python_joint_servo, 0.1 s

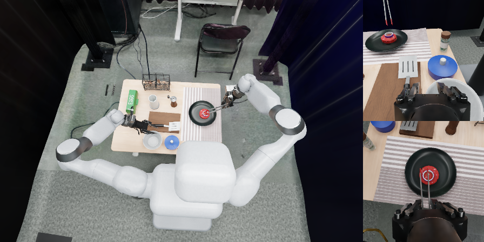R joints 52 51 -110 74 49 -2 -62, 541 -230 173, -5 27 -96, 99 15 -1, 20. L joints -16 -18 81 -91 -46 -16 55, 372 213 93, -4 -77 -64, -100 6 0, 40. Camera -21 28 1351, 35 1 -94, 5 -100 1
right.servo_j([0.911, 0.894, -1.918, 1.287, 0.853, -0.036, -1.078])
right.gripper.move(0.020)
left.servo_j([-0.279, -0.311, 1.407, -1.581, -0.794, -0.278, 0.961])
left.gripper.move(0.040)

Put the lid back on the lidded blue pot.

right.gripper.move(0.016)
left.servo_j([-0.327, -0.276, 1.407, -1.750, -0.704, -0.124, 0.911])
left.gripper.move(0.046)
